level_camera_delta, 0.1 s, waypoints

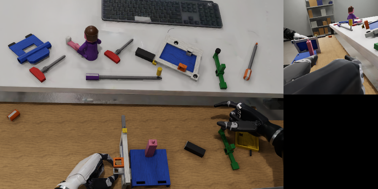R 327 724 469, -100 2 5, 5 15 99, 57, tips -22 80 169, -24 152 176, -27 102 120, -46 104 116, -64 103 111. L 51 802 314, 87 47 11, -12 -1 99, 15, tips -5 95 163, -4 134 173, 7 99 122, 26 105 118, 44 109 116. Camera 713, 12 81 58, 99 -14 0

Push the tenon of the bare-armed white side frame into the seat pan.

R500499500501500501503t500502500 L502501500500501501485t500500500
